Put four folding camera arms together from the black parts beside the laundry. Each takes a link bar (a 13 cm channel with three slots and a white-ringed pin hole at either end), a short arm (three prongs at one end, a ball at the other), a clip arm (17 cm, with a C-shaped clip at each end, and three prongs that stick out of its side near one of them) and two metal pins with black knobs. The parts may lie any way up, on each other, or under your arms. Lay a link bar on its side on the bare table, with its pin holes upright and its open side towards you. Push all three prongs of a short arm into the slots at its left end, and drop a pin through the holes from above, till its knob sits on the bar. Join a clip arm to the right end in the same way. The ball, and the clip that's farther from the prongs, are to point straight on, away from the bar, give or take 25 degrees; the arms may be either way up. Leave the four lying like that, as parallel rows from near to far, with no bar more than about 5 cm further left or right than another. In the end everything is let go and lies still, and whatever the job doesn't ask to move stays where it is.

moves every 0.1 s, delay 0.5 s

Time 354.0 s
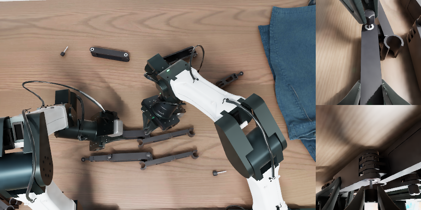C570 R486713307453579461560496420013 L468720308580560500502498400019

hold
R501502499
R501502499
R501500498
R501497498
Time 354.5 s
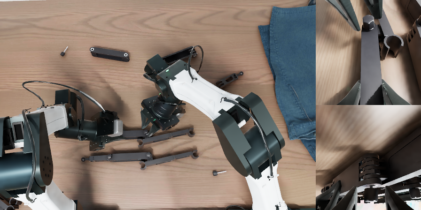C570 R486714307453579461560496420028 L468720308580560500502498400019

R502495498500500500500
R502492498501500501500
R501493498
R501493497
R502493498
R502493498
R501493498
R501493497
R501493498
R501493498
R500493499
R500495499
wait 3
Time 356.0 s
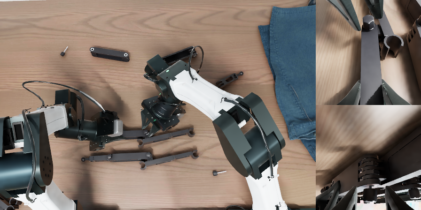C570 R486714307453579461560496420028 L468720308580560500502498400019

R498502499500499500500
R495503497
R495503497500498500500
R496505498499499499500
R497506499
R497506499499499499495
R497506499499499499495
R496506499499499499494
R496506499499499499494
R496506499499499499494
R497506500499499499494
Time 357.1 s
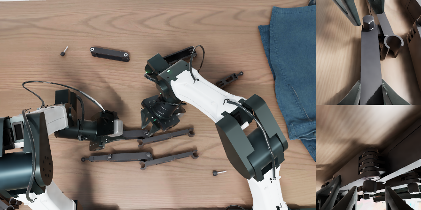C570 R486712307453579462560497420027 L468720308580560500502498400019

R497506501499499499494
R498505502499500500495
R499504501500500500495
R500504499499500500495
R500504499499500500495
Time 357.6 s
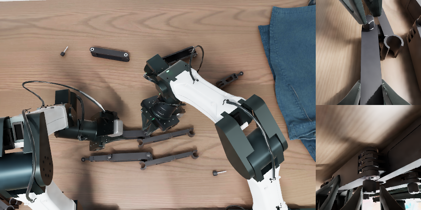C570 R486712307453579462560497420016 L468720308580560500502498400019

R500504499499500500507
R500504499
R500504499
R500503500
R500503499
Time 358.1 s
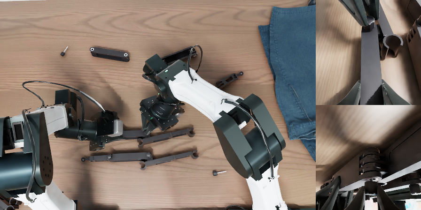C570 R485713307453579461561497420012 L468720308580560500502498400019

R500504499
R500503500
R502501501
R504498502499501501500
R503497501
R503495500498501502500
R503491499499500503500
R502487499501500503500
R501482499502500504500
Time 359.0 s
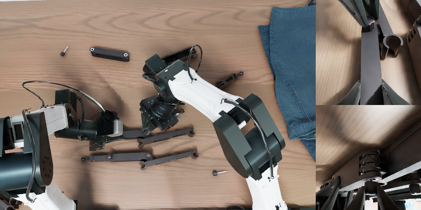C570 R485713307453579461561497421012 L468720308580560500502498400019

R501478500502501505500
R502474500503501505500
R501470500504501506500
R501470500504501506500
R502471500504501506500
R502475500503501505500
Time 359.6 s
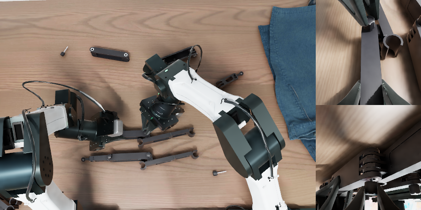C570 R485713307453579461561497421012 L468720308580560500502498400019

R502477499503501505500
R502477499503501505500
R503477499502501504500
R501480499502501504500
R501488500501501503500
R501495499
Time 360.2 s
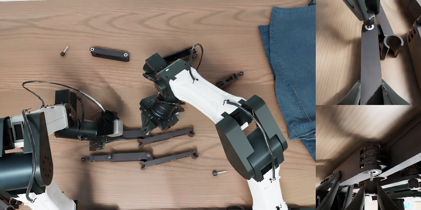C570 R485711307453579462562499421012 L468720308580560500502498400019

hold
R502501500
hold
hold
hold
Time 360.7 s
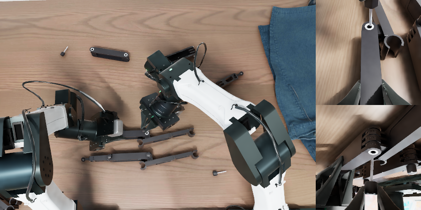C570 R485705306449578464561503421012 L468720308580560500502498400019

R502502502502500503500
R504503504503501507500
R503502504503500506500
R501499502502500504500
R497498501502499503500
R497498501
R497498501
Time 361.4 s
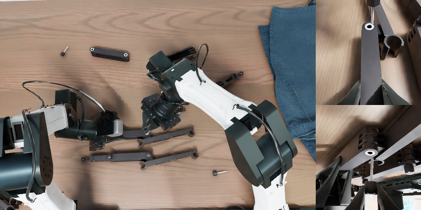C570 R486706306448577464561504421012 L468720308580560500502498400019

R498499501
R498499501
hold
hold
R498499498500499500500
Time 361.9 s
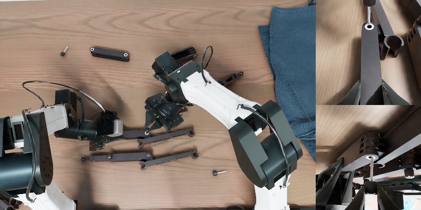C570 R487706307445576465560507420012 L468720308580560500502498400019

R496499496
R496499497
R497500498
R498500498
R498500498
R498500498
R498500498
R498500498
R498500498
R499500499
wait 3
R500502500499500500500
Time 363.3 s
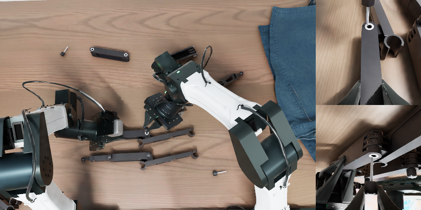C570 R486706307444575466560509421012 L468720308580560500502498400019

R500504501
R500506501498500499500
R500508501
R500510501
R500512501497500498500
R500513501497500498500
R500515502497500497500
R500515502497500497500
R500514502497500498500
R500513502497500498500
R500512502497500498500
R500512502497500498500
R500512502497500498500
R500509502
R500504502
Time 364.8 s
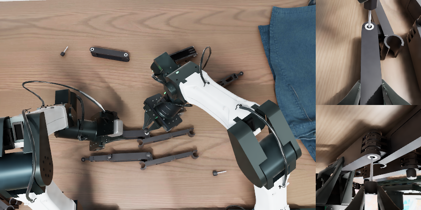C570 R486707306444575465560508421012 L468720308580560500502498400019

R500500502
hold
hold
hold
hold
R500503501
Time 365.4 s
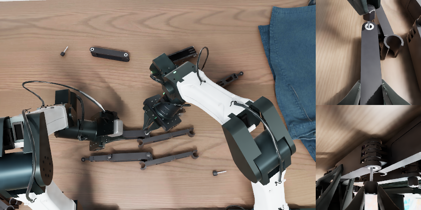C570 R486710307445575463560505421012 L468720308580560500502498400019

R500507500499499499500
R500510499
R500511500498500498500
R501508500
R501504500
R501502500
R501502500500500500516
R501502500500500500516
R501502499500500500509
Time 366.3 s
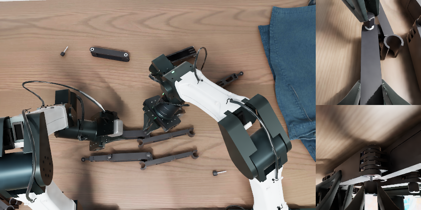C570 R486712307447575461561502421012 L468720308580560500502498400019

R501502499
R501502499
R501502499
R501500499
R501498498
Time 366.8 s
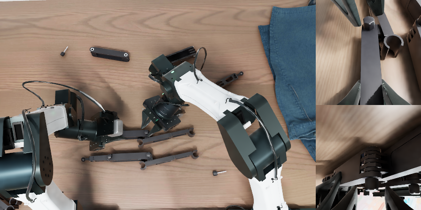C570 R486712307447575461561502421028 L468720308580560500502498400019

R501496498501500500500
R501493498
R502493498
R502494499
R502494499
R502494498
R501494498
R502494498
R502494499
R502494499
R501494499
R500495500
R501498500
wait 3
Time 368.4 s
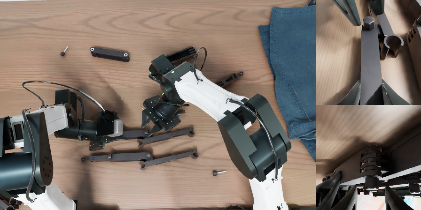C570 R486712307446575462561503421028 L468720308580560500502498400019

hold
R501494504502500501500 L500500500500500500534
R501488508503500502500 L500500500500500500534
R502479510504500502500 L500500500500500500518
R502473513504501503500
R508467516506500504500 L498492504502500500500
R516465516506499504500 L496484507504500500500
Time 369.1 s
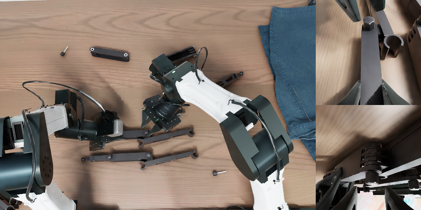C570 R486711307446575462561504421028 L468720308580560500502498400026

R522470515509494508530 L495474511506500501500
R523476516514488512530 L493467515510500501500
R520481514516485513513 L491461520511500501500
R517482511516483514500 L491459522511500501500
R513483509514485513500 L492462523511501502500
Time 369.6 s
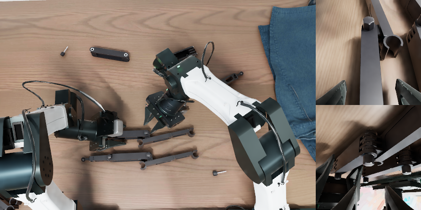C570 R489704307446575463560503420028 L468720307580559500502497400052

R511484508515484514500 L495467529505501504521
R510483508515483515500 L498472535500501506521
R507485506514485514500 L498480533498501507509
R504486508515486514500 L508495529493500509500
R502485509516485515500 L516504529490498511500
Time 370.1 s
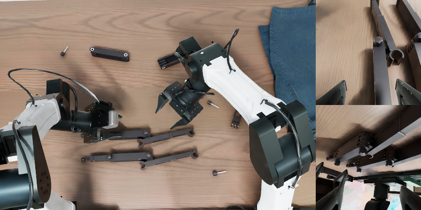C570 R500697311443575465568517428057 L467707312580560503502503400052

R501487507513487513500 L517506525490497511500
R501488508513488513500 L515505528491494510500
R500488509513489512500 L514505533494492509500
R501487509513489513500 L517504538495491509500
R499488508511491511500 L513505530496492508500
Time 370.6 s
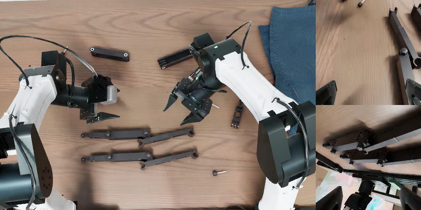C570 R506694312441572465575535445057 L468696325577564503500505400072

R499487509512491511500 L513505531497491507500
R500487509513491512500 L514505535497490507500
R501486510514490512500 L518504540498489507500
R500487509511492511500 L513505530497491506500
R500487509512492511500 L516508527497490506500
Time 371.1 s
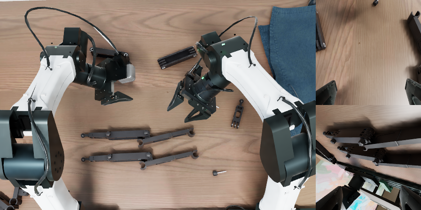C570 R509693313438570465578549460057 L476696337571570502504498400072

R500486510513491512500 L521510529497490506500
R501486511515490512500 L526512531497490505500
R501485511516490513500 L529515530497490505500
R501485511516490513500 L529517530498489504500
R501485511516490513500 L530518530498489504500
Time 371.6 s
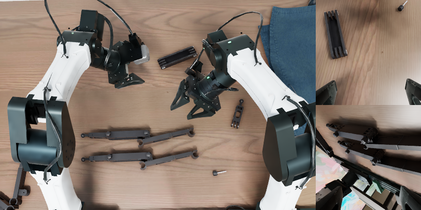C570 R511692314435568466576559475057 L483696350567574508514498401072

R499486509513492511500 L521514521498491504500
R499486510513492511500 L511524518498490503500
R500485510514492511500 L504534519500489502500
R501485511516491512500 L502546518499488503500
R500486510513493510500 L500544505495491504500
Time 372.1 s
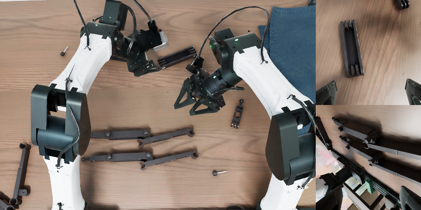C570 R513691315432566468572569492057 L495699361564576513522498403072

R501485511516491512500 L498535497493494504500
R502483512519490513500 L498520497496496504500
R504483513522488515500 L498512499498497503500
R504482513524487516500 L498512499498498503500
R504482512525486516500 L499512499498498503500
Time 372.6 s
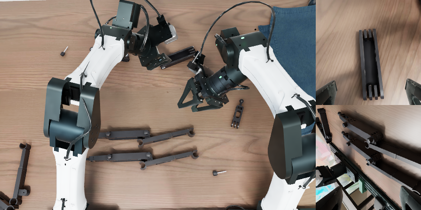C570 R515690317430565469566575508057 L501706369563574522532501405072

R503482511526486516500 L499511498498499503500
R497484509527485516500 L499510498
R491486507527484516500 L499507499
R488489507527485515500 L499503499
R487493508526487515500
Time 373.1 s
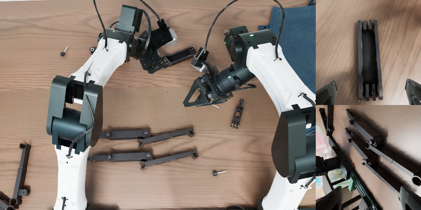C570 R519688319426561472553578533057 L501710369561576521536498407072

R486496507524488515500
R485497504522487514500
R480500502518489512500
R476502500514492510500
R476502497508494508500
